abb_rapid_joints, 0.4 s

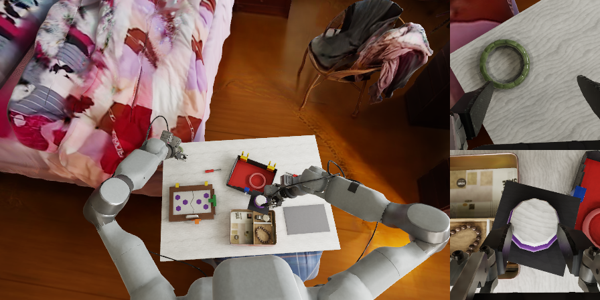R joints 37 28 -94 107 51 -22 -37, 400 -129 156, 5 50 -87, 99 -11 0, 45. L joints -33 -60 108 -60 -111 29 9, 679 245 83, 33 -17 -93, -45 -89 1, 81. Camera 49 49 1391, 44 -2 -90, -6 -100 -1
T_ROB_R: MoveAbsJ [36.7,27.9,-93.5,107.3,51.1,-22.0,-37.3], vmax, fine, tool0;
T_ROB_R: g_MoveTo 45.4;
T_ROB_L: MoveAbsJ [-33.1,-59.9,108.3,-60.2,-111.2,28.9,9.4], vmax, fine, tool0;
T_ROB_L: g_MoveTo 81.0;

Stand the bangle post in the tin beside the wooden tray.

T_ROB_R: MoveAbsJ [36.1,31.1,-93.6,111.8,49.9,-22.5,-35.9], vmax, fine, tool0;
T_ROB_R: g_MoveTo 0.0;
T_ROB_L: MoveAbsJ [-31.6,-62.8,111.4,-52.0,-117.5,29.5,10.5], vmax, fine, tool0;
T_ROB_L: g_MoveTo 81.6;
